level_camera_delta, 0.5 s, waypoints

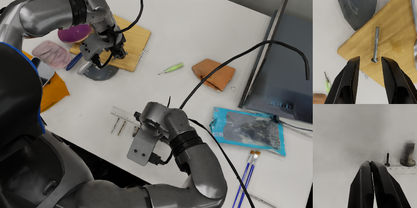R -7 726 174, -2 100 -3, -90 0 45, 3. L -106 709 419, 13 99 5, -47 1 88, 26. Camera 756, 0 94 35, 100 0 0

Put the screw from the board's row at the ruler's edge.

R501500503501499499497 L496500506501500502501
